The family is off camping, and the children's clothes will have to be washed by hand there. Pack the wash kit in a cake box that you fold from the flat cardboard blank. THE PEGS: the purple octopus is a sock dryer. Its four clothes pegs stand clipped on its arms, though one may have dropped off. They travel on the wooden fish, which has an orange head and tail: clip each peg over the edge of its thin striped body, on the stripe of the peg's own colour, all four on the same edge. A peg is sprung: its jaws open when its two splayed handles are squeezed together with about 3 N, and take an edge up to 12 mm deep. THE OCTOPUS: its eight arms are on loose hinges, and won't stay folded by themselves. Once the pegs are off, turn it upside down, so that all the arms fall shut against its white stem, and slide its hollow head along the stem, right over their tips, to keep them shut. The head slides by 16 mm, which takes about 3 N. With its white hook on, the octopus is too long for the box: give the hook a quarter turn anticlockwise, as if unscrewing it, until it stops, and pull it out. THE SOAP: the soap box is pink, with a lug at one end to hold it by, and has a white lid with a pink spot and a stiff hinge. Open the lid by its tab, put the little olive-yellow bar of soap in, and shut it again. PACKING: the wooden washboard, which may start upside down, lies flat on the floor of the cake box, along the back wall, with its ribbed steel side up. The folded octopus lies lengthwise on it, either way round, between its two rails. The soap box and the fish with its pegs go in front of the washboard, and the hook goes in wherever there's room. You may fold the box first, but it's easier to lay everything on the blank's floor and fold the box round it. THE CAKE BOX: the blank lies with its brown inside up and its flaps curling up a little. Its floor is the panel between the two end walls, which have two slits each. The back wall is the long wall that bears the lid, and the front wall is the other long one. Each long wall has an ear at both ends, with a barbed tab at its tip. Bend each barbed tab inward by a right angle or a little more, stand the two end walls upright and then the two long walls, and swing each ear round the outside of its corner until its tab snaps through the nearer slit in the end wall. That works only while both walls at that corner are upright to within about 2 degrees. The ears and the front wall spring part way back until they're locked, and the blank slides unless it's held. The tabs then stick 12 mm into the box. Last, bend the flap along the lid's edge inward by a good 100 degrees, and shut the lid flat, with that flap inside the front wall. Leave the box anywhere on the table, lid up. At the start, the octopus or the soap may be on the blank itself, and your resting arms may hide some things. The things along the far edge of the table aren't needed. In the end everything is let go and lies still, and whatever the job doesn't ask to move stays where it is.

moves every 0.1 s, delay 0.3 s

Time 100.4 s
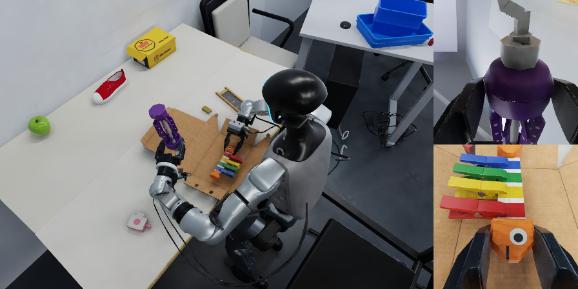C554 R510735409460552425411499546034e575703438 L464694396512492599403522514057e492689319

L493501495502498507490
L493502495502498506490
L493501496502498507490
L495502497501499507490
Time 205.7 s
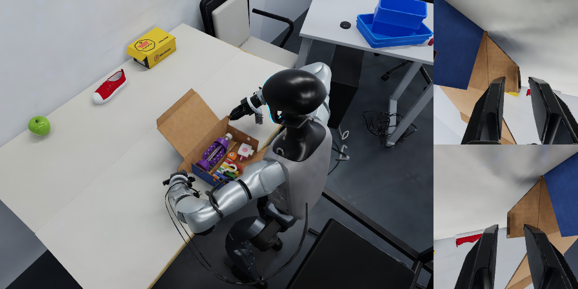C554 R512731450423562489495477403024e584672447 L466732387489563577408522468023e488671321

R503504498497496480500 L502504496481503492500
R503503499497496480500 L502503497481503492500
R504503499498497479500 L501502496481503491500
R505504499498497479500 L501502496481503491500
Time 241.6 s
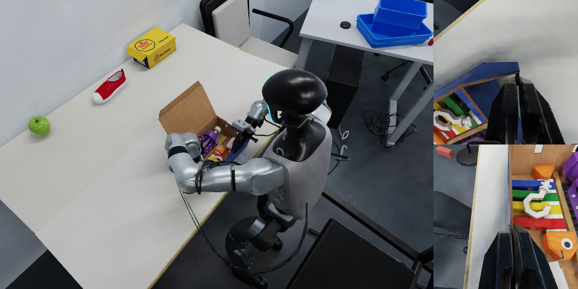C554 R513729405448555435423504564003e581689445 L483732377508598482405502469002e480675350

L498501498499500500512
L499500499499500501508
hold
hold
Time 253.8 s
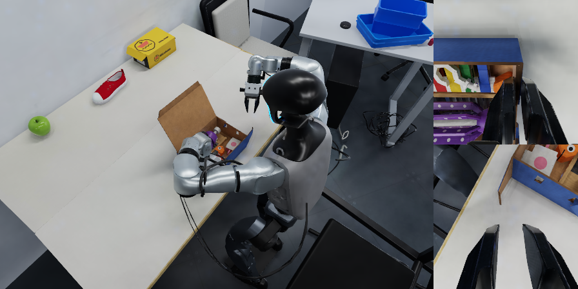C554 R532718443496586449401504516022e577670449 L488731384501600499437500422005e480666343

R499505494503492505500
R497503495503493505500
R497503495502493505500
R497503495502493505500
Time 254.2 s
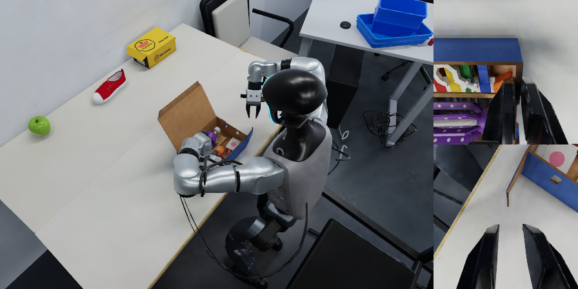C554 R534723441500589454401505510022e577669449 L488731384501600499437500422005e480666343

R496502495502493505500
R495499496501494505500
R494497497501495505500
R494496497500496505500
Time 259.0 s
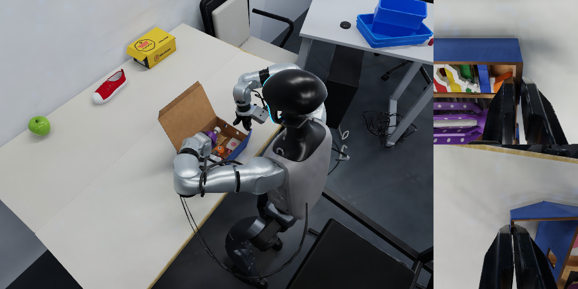C554 R530732434521597488451500413003e559674448 L488731384501600499437500422005e480666343

R495501500501477502499
R494501500500477501499
R496502501500486500499
R499501501500495500499
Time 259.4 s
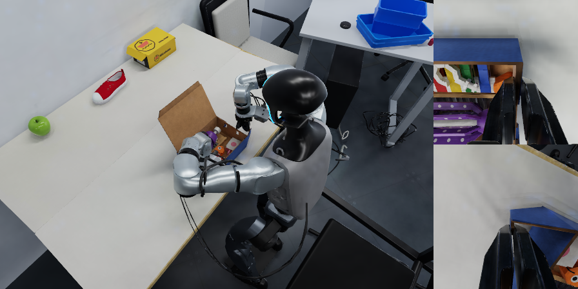C554 R529732434519598495478499402003e557675447 L488731384501600499437500422005e480666343

R501501501500500500514
R501502501500501500513
R500501502500501500509
R498498502
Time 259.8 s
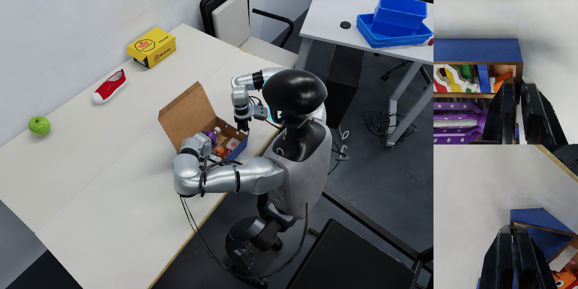C554 R527733434518598497494499400004e554676446 L488731384501600499437500422005e480666343

R498498501
R498499501
R499499501
R499499501
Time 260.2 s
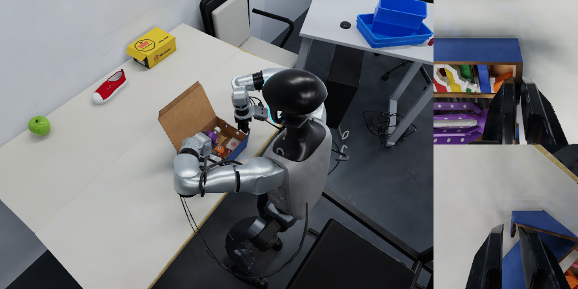C554 R528733434519598497493499400014e554676446 L488731384501600499437500422005e480666343

hold
hold
R499485500
R499471500
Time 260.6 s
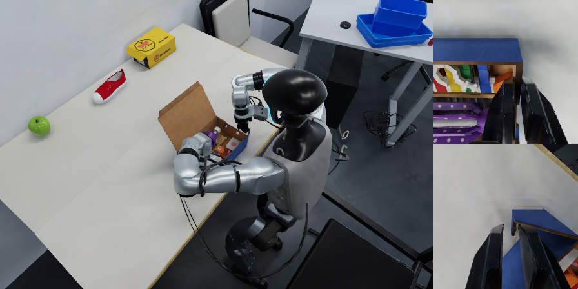C554 R528733434519598497493498400014e554675446 L488731384501600499437500422005e480666343

R502472498
R506482496498500497500
R505493496499508498505
R503498495501516500505
R502502495502521501508
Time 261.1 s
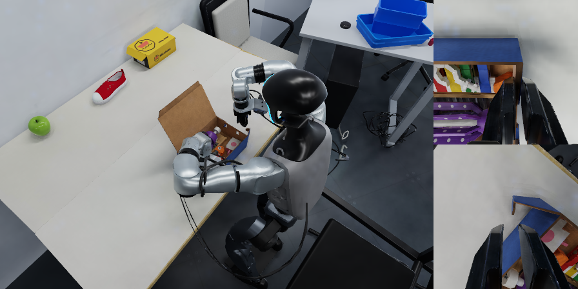C554 R526724434517599498493499400014e554669446 L488731384501600499437500422005e480666343

R501502494502522502506
R500502494502522502509
R500501494502523502506
R500501494501523502508
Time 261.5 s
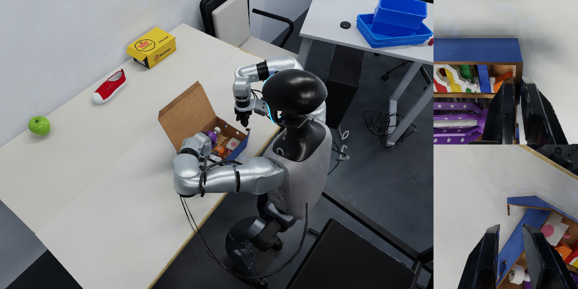C554 R527723433515599497476501403022e557666447 L488731384501600499437500422005e480666343

R500501495501523502506
R500502495502522502508
R500502494502522502506
R500502494502523502509
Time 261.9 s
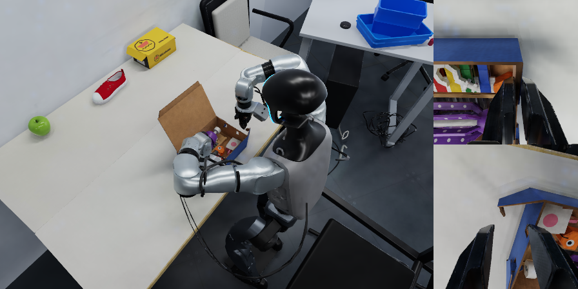C554 R527723432511599496451502413033e561664448 L488731384501600499437500422005e480666343

R501503495501523502506
R501503495502523501508
R501503495501523501506
R502503495501523501509
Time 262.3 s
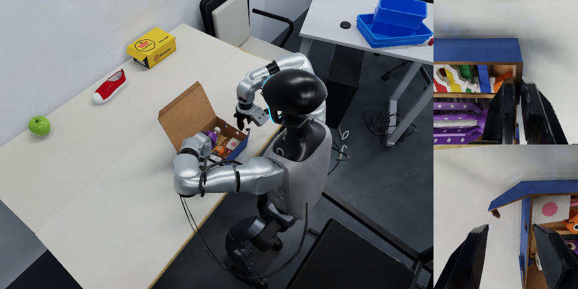C554 R526723431506600497430502429043e564664448 L488731384501600499437500422005e480666343

R502503496502523502506
R502503495502523502508
R501503495502523502506
R501502497501516501500
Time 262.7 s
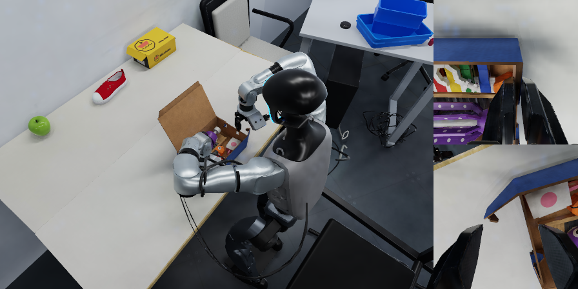C554 R526723429503600499413502450054e566663448 L488731384501600499437500422005e480666343

R501502498500508500500
R501502499
R501502499
R501502498
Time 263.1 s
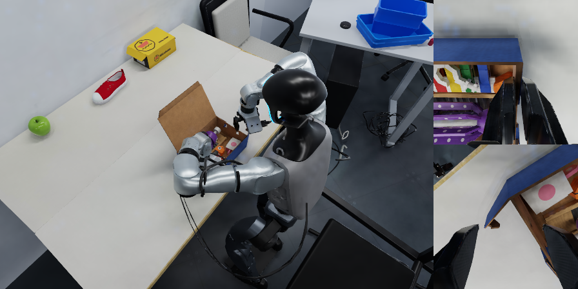C554 R526723428500600501404501471060e566663448 L488731384501600499437500422005e480666343

R501502498
hold
hold
hold
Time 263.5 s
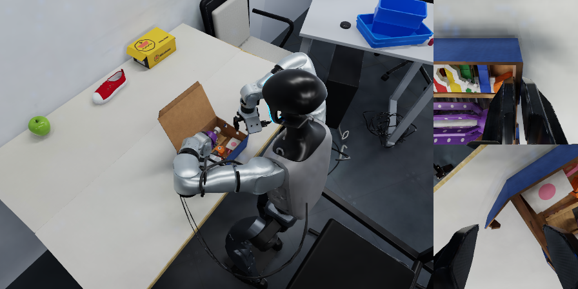C554 R526723428500600501404501472060e566663448 L488731384501600499437500422005e480666343

hold
R500507499
R500514498499501500500
R501517499
R501516502
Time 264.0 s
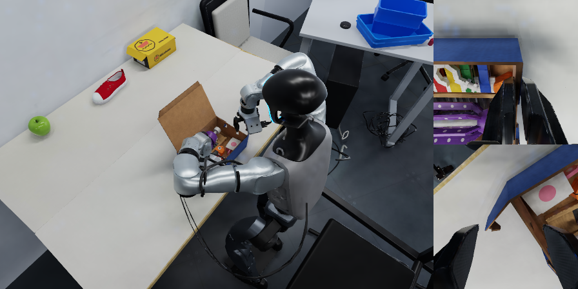C554 R526724428501600500404501472061e566664448 L488731384501600499437500422005e480666343

R500513503
R498508503502494501489
R496504504502488501489
R497501503501483500487
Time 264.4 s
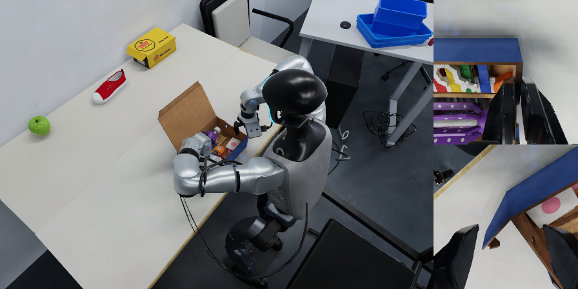C554 R527729426501600498404500472061e565666448 L488731384501600499437500422005e480666343

R497500503501482500492
R498500503501482500490
R497500503501482500493
R497499503501482501490
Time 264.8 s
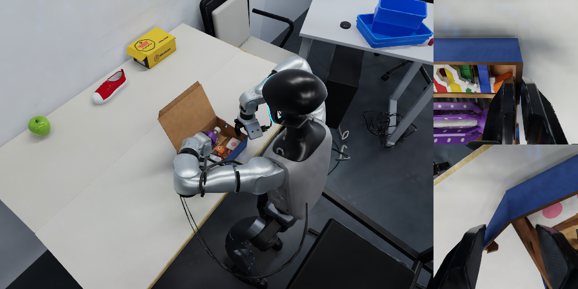C554 R526731427501600499408500460046e564667448 L488731384501600499437500422005e480666343

R496499503501481501493
R496499503501481501489
R496499503501482501492
R496499502501486501489
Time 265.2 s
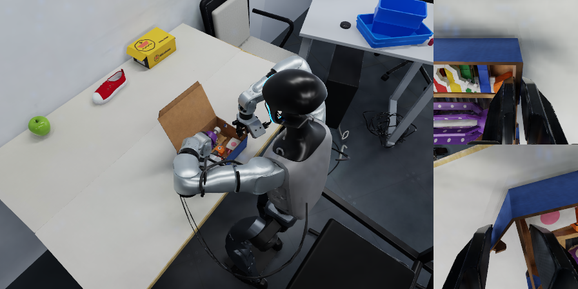C554 R525731427501600499417500444035e563667448 L488731384501600499437500422005e480666343

R496499501501489501492
R496499500501494501489
R496499499501497501492e498504500
R497499499501499501491e499504500
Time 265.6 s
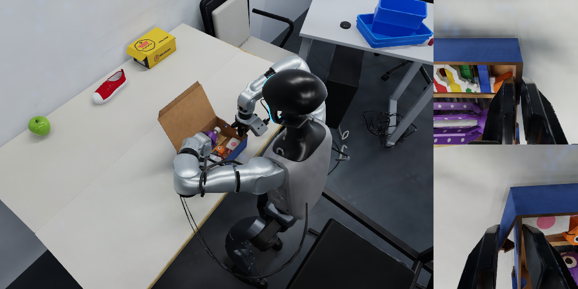C554 R524731427501600499432500427020e562667448 L488731384501600499437500422005e480666343

R497499500501499501494
R498499501
R499499502
R499499502
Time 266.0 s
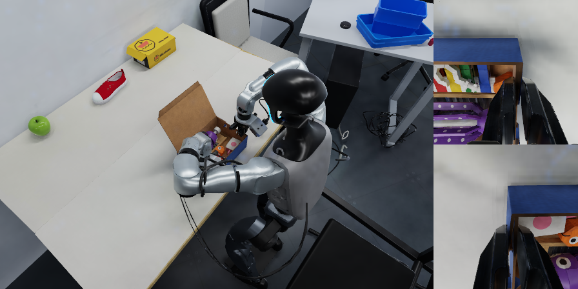C554 R523731427500600499434499425007e561668448 L488731384501600499437500422005e480666343

R499499502
R499499502500500500506
R499499502
hold
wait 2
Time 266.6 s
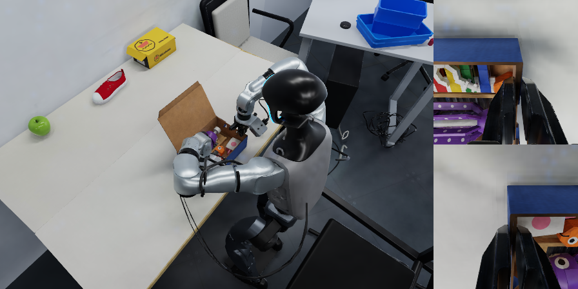C554 R523731427500600499435500424005e561668448 L488731384501600499437500422005e480666343

R500499500500500500517 L500500499499500501517
R500499500500500500517 L500500500499500500517
R500500500500500500511 L500500500500500500510
hold
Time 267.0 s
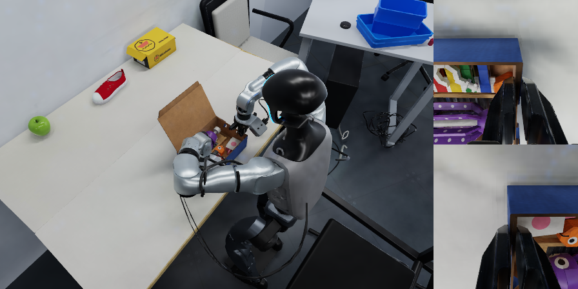C554 R523731427500600499435500424008e561668448 L488731384501600499437500422008e480666343

hold
hold
hold
R498478502498503500500 L499477500499498499500
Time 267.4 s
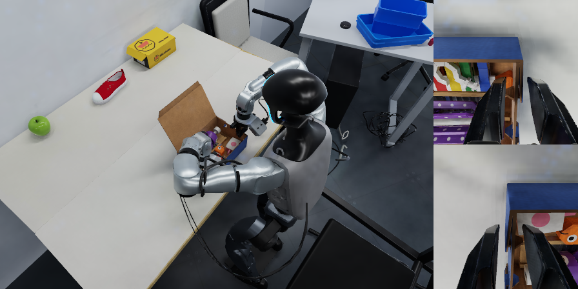C554 R523731427500600500435499424022e561668448 L488731384501600500437500422021e480666343

R496456504496505501500 L499454500499496498500
R490451506491510503500 L501445500499489493500
R487460507487513504500 L502450499498484489500
R484468510485516504510 L501456500497481487479
R482469512484517505510 L500458501497480487479
R481471513484517505506 L499461501498480487492
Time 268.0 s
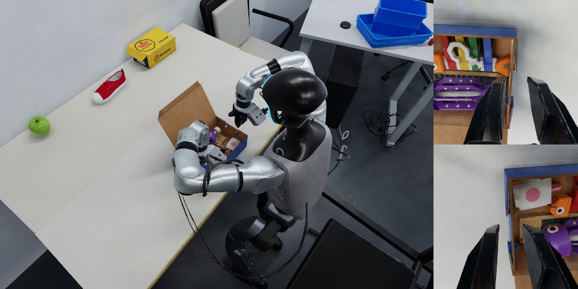C554 R520718430497600495429494430022e564662448 L486716384503600499444500417021e482659341

R480472513485517506500 L497464502499479488500
R480474513485517506500 L496469503499479488500
R479475512485517506500 L496473504499478488500
R479476513485517506500 L495478503499478488500
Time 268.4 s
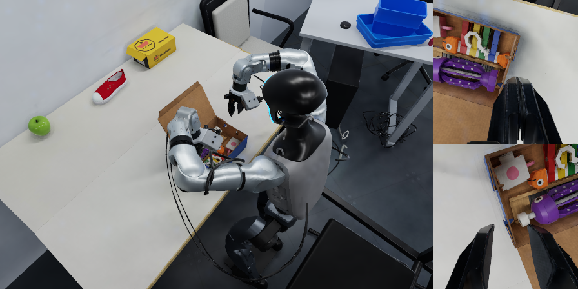C554 R515708435490597479416480449032e565660448 L485702384516599497464503407000e483654341

R480478513485517506500 L495482503499478488500
R480479513485517506500 L493487502499478487500
R481481514484517506500 L493489503499478488500
R480482514484518506500 L492491503500478488500
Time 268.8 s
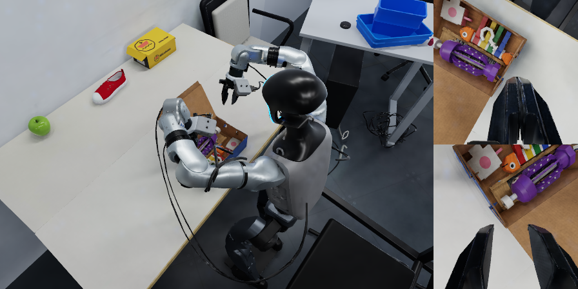C554 R508700440478592467409468472032e563661447 L483692385528596503489506401000e485650341

R481482515485518506500 L491492503501478488500
R481483514485518506500 L490495504502478489500
R481485515485518506500 L490496505502478489500
R481487515484518506500 L490500506502478489500
